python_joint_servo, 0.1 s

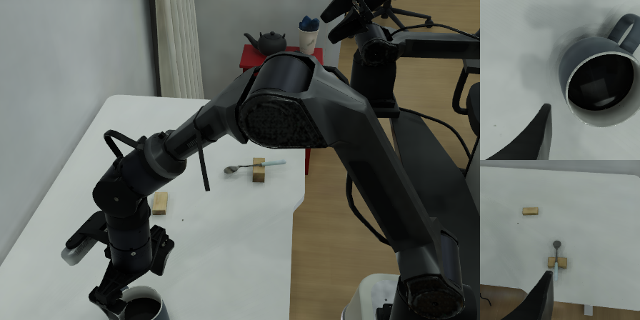R joints 1 1 -26 3 70 -3, 94 -290 355, 75 9 -65, 11 -99 -1, 100. L joints -8 123 -76 1 43 11, 399 239 125, 5 -1 -100, -36 -93 -1, 100. Camera 193 707 755, 7 -79 -61, -100 -9 0
right.servo_j([0.026, 0.019, -0.448, 0.045, 1.221, -0.055])
right.gripper.move(0.100)
left.servo_j([-0.133, 2.143, -1.334, 0.021, 0.747, 0.186])
left.gripper.move(0.100)

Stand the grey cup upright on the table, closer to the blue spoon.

left.servo_j([-0.135, 2.157, -1.337, 0.021, 0.733, 0.181])
